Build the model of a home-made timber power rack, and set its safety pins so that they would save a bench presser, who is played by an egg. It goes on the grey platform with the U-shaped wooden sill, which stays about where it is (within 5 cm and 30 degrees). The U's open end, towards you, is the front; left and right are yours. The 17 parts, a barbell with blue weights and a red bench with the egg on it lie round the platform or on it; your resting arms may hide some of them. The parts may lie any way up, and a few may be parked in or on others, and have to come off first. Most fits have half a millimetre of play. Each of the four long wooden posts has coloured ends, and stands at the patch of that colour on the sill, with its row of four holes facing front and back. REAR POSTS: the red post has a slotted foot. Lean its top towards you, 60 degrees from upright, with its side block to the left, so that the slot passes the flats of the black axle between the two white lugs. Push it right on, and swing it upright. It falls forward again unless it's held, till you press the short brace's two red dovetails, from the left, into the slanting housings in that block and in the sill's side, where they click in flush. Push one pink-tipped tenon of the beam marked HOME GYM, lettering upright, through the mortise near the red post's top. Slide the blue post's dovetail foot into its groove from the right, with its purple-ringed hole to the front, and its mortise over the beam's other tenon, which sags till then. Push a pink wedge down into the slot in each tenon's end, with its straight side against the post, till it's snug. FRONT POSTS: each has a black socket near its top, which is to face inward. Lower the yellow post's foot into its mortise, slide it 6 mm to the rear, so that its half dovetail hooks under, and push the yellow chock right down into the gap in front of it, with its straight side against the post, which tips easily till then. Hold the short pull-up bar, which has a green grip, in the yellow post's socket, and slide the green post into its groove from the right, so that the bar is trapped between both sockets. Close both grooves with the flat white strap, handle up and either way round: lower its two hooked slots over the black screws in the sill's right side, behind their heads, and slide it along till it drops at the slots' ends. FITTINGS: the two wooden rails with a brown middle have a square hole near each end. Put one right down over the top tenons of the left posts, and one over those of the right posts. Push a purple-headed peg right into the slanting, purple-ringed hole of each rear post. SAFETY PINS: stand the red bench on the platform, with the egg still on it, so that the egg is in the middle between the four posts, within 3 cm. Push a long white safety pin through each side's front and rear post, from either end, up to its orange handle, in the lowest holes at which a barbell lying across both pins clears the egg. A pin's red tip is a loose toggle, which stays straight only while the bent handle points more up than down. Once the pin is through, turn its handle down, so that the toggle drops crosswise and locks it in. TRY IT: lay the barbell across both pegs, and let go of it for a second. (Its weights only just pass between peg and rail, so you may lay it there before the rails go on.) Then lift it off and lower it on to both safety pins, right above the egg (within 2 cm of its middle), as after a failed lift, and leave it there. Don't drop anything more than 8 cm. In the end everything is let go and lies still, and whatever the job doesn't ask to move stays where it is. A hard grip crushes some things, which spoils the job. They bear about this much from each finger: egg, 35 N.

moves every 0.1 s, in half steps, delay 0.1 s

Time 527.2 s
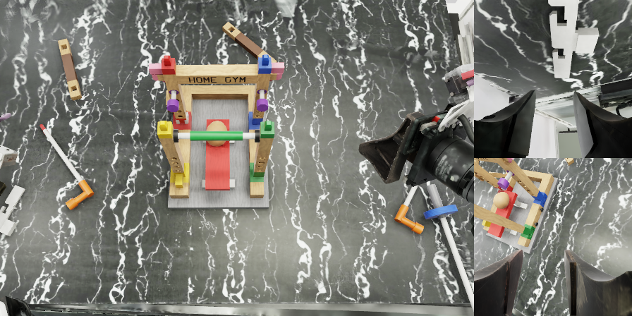C570 R554641311452547574587535534047 L383691284498598478592493461040

R498498500 L506510462486500495500
L508508462484500495500
L510508463484500497500
L510508463484500497500
L510506465486500497500
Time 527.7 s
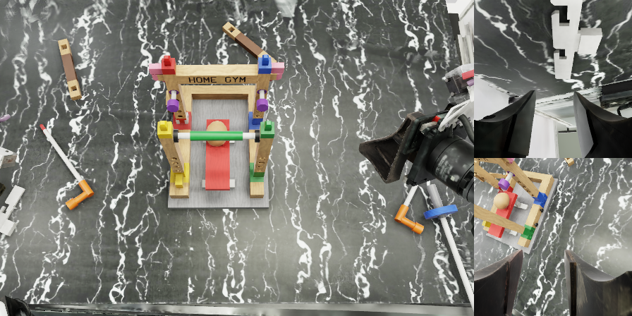C570 R554641311452547574587535534047 L383692282498597476592492461040

L507502474490500497500
L505498484494500496500
L503496490
L502496494
hold
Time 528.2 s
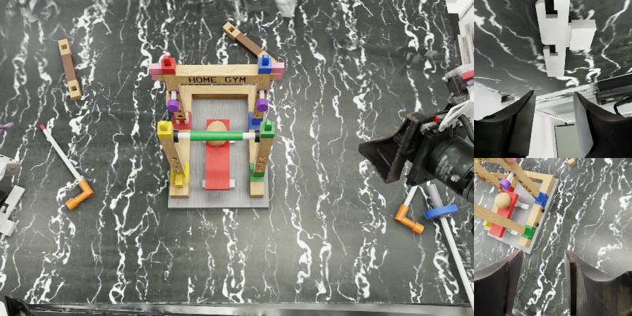C570 R553641311452546574587536535047 L384692279500596472592489462040

hold
hold
hold
hold
L500500502500500502513
L500500502500500502513
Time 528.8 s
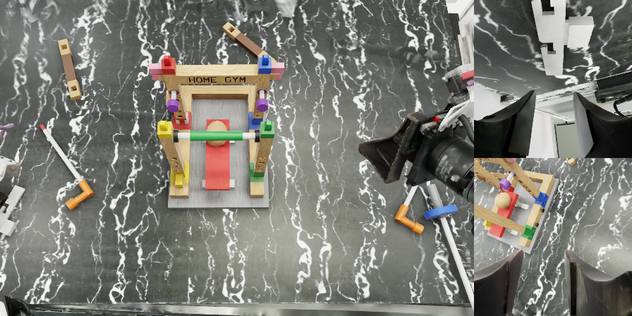C570 R553641311452546574587536535047 L384692279500596471592489462043

L500500502500500502509
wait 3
L500510500
L500522498
L500530496
L496534500
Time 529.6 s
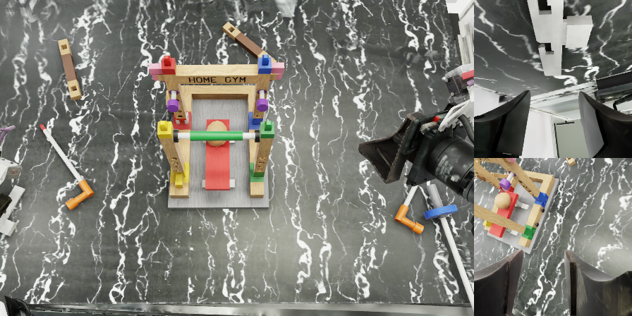C570 R553641311452546574587536535047 L384693277500595470592488462052

L494528506
L494526508
L494526508
L496524506
L496526506
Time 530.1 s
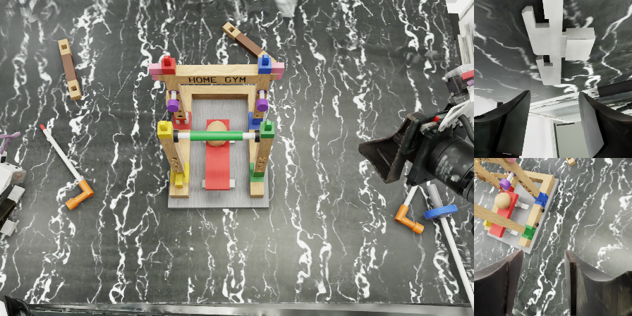C570 R553641311452546574587536535047 L384697277500596470592488462052

L494526506
L494524506
L496518506
L494512506
L494510506
